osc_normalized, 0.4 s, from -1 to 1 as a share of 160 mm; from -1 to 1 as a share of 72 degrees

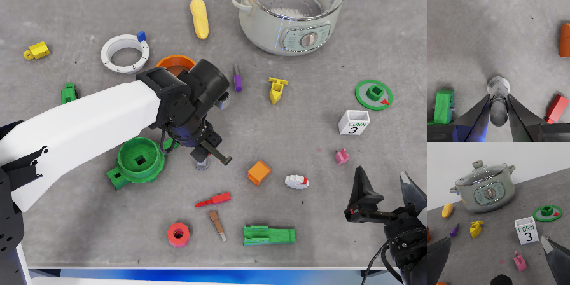R 236 -281 164, 98 9 -15, 4 -94 -34, 88. L 322 25 80, 18 -18 -97, -67 -75 1, 17. Camera 4 -1 706, 46 0 -89, 3 -100 2

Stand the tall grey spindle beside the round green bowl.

[0.000, 0.000, 0.000, 0.000, 0.000, 0.000, -1.00, -0.005, 0.001, -0.004, 0.004, -0.002, 0.002, 0.35]
